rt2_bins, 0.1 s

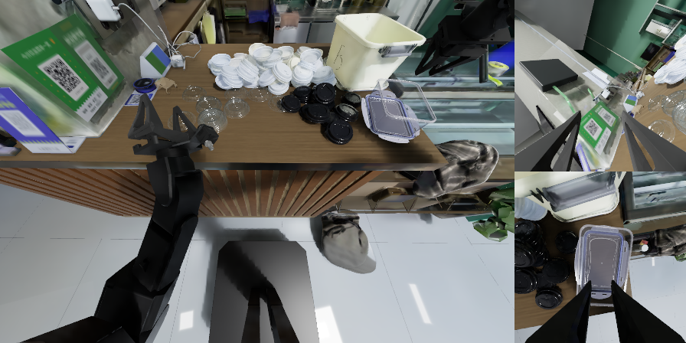R 623 -403 148, 30 -8 -95, -16 -99 3, 30. L 471 214 157, 85 23 46, 52 -38 -77, 60. Base. Camera 219 27 338, 50 1 -87, 0 -100 -1

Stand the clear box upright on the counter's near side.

0 131 137 121 124 130 123 180 128 128 128 128 128 128 102 128 128 128
